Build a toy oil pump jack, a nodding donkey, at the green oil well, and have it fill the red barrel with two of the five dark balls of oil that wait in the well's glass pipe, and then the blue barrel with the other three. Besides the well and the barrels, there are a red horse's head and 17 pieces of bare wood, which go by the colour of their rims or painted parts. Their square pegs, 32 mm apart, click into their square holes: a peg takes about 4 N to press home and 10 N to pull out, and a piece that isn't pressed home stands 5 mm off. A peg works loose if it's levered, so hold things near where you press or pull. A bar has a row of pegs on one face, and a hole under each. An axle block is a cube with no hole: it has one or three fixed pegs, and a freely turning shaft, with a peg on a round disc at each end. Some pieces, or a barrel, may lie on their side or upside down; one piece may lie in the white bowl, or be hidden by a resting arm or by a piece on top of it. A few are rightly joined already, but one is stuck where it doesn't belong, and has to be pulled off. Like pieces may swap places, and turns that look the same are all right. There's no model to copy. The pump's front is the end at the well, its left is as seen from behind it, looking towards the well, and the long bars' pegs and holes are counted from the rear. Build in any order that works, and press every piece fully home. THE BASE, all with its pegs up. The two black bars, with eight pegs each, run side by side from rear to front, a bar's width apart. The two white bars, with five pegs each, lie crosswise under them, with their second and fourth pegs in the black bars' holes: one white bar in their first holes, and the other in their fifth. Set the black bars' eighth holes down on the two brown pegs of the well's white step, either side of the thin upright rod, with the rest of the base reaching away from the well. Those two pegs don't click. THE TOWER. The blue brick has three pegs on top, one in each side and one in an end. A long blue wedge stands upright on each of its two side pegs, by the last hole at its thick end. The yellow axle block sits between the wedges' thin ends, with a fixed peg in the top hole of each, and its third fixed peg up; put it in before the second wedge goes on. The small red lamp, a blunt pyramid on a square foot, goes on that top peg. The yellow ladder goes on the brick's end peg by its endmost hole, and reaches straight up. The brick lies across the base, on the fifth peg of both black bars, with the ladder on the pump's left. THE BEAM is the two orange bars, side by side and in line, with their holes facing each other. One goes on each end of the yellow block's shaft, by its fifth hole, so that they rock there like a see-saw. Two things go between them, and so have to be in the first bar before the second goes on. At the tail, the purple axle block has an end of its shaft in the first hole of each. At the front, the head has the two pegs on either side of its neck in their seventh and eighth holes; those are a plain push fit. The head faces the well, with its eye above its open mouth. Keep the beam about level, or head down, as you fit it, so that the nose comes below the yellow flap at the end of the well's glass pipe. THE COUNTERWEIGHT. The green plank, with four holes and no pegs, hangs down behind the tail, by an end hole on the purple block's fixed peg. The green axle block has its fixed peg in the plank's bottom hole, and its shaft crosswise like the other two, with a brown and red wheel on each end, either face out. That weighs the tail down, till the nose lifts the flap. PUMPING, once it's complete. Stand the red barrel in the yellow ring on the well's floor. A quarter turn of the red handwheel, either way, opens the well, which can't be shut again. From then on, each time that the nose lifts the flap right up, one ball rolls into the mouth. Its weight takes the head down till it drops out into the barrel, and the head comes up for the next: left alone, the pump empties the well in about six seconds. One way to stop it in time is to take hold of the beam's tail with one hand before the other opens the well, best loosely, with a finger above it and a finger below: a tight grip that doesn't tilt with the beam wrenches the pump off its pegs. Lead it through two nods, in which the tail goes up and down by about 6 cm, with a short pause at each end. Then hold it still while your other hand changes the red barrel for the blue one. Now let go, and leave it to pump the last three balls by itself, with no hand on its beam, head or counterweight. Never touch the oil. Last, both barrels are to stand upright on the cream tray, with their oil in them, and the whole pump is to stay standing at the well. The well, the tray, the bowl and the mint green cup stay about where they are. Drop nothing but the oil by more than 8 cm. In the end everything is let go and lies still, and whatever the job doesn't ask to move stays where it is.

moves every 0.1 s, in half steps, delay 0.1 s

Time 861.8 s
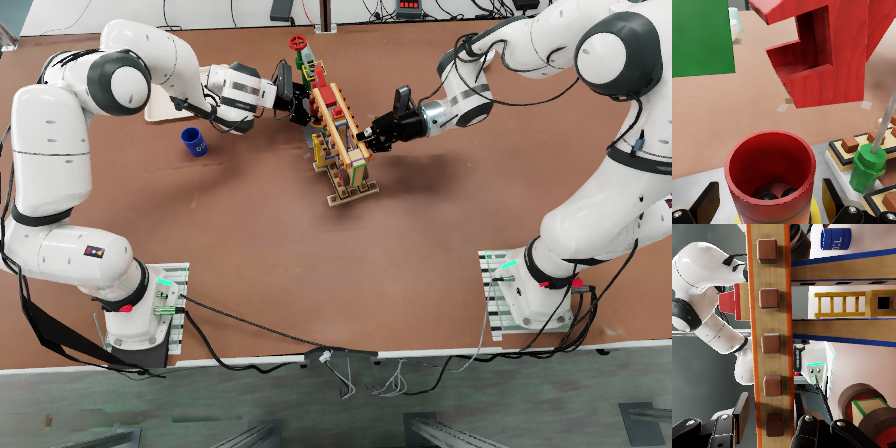C567 R510702393406501465502600497041e614601366 L485746456587549509510501401085e386632376

L498496494498500500460
L498496492498500500460
L498496494498500502460
L498496494498500500460
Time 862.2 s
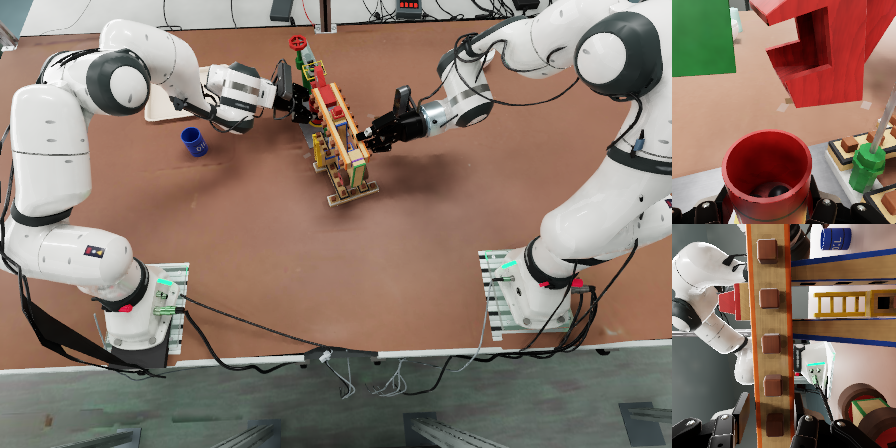C567 R510702393406501465502600497041e614601366 L485746455587549509510500401060e386632376

L500496496500500500460
L500496500
hold
L502496502
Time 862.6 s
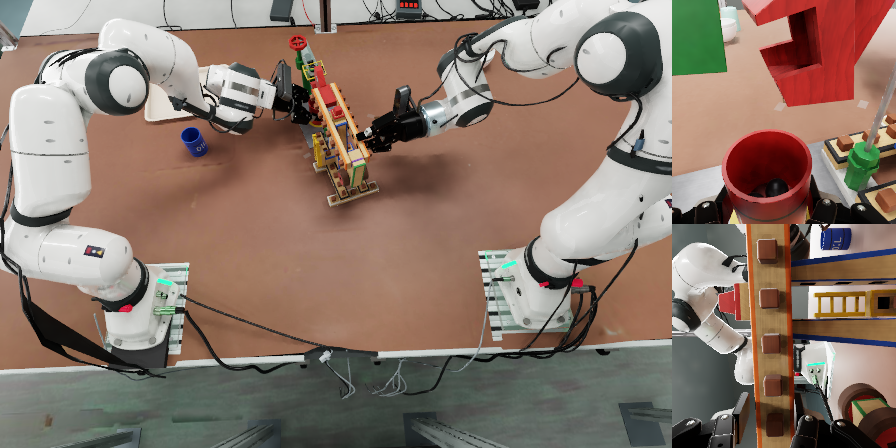C567 R510702393406501465502600497041e614601366 L485746455586550509510500400060e386632376

L502498504
hold
hold
hold
